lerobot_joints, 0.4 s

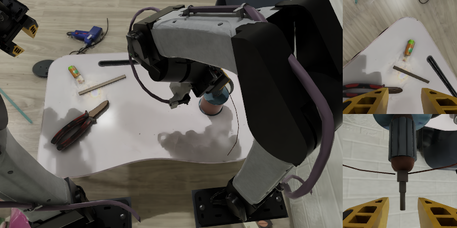R joints 32 101 65 -72 53 -69, 284 -155 182, 27 -77 -58, 94 34 -2, 28. L joints 19 105 92 -65 8 -35, 381 281 213, 26 -5 -97, 77 -60 23, 32. Camera -28 9 646, 42 -8 -91, -10 -99 4
{"right_j1.pos": 31.7, "right_j2.pos": 101.1, "right_j3.pos": 64.8, "right_j4.pos": -71.6, "right_j5.pos": 53.4, "right_j6.pos": -69.3, "right_grip.pos": 30, "left_j1.pos": 18.8, "left_j2.pos": 104.6, "left_j3.pos": 92.5, "left_j4.pos": -64.5, "left_j5.pos": 7.8, "left_j6.pos": -34.8, "left_grip.pos": 34}

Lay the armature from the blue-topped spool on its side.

{"right_j1.pos": 30.4, "right_j2.pos": 100.8, "right_j3.pos": 62.0, "right_j4.pos": -67.3, "right_j5.pos": 53.8, "right_j6.pos": -72.2, "right_grip.pos": 25, "left_j1.pos": 18.8, "left_j2.pos": 104.6, "left_j3.pos": 92.5, "left_j4.pos": -64.5, "left_j5.pos": 7.8, "left_j6.pos": -34.8, "left_grip.pos": 34}
